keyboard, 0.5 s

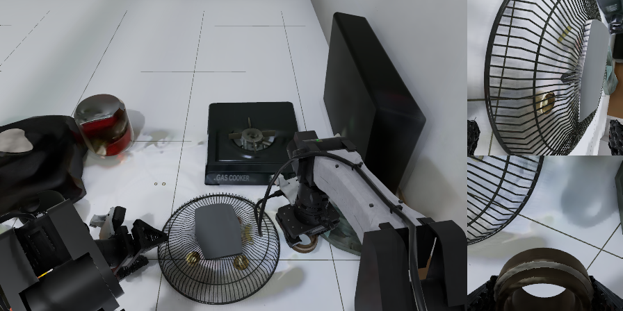R 143 634 381, 0 100 2, 92 -1 40, 60. L -176 677 376, 70 58 42, 57 -81 15, 93. Camera 745, 0 72 70, 100 0 0

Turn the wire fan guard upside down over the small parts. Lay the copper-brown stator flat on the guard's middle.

R> a56 r6 w17 q5 x11 L> a3 r35 s2 k1 q1 j2
